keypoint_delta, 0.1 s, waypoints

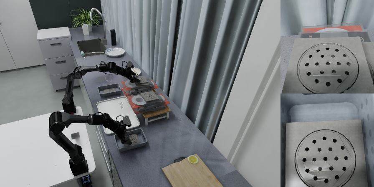R -80 908 791, 52 84 16, 31 -1 -95, 103. L -30 763 1265, 79 55 27, 33 0 -94, 103. Camera 977, 0 59 81, 100 0 0

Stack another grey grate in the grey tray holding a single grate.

R501490500497500504499500496 L500517499502499498498497506
